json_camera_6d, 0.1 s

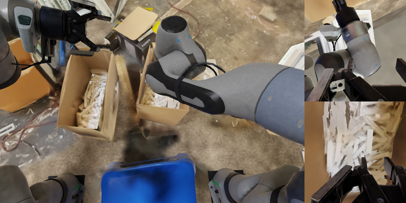R 39 -95 778, -5 32 94, -99 -17 0, 35. L -124 -194 492, 91 1 41, 6 -99 -11, 74. Camera 907, 1 -32 -95
{"right": {"position": [0.039, -0.095, 0.778], "rotation": [-0.163, 0.930, -0.329, -0.985, -0.171, 0.004], "gripper": 0.035}, "left": {"position": [-0.124, -0.194, 0.492], "rotation": [-0.404, -0.123, 0.906, 0.061, -0.992, -0.108], "gripper": 0.074}}

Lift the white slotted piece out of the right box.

{"right": {"position": [0.033, -0.091, 0.819], "rotation": [-0.191, 0.932, -0.308, -0.981, -0.193, 0.025], "gripper": 0.036}, "left": {"position": [-0.124, -0.194, 0.492], "rotation": [-0.404, -0.121, 0.907, 0.061, -0.993, -0.106], "gripper": 0.075}}
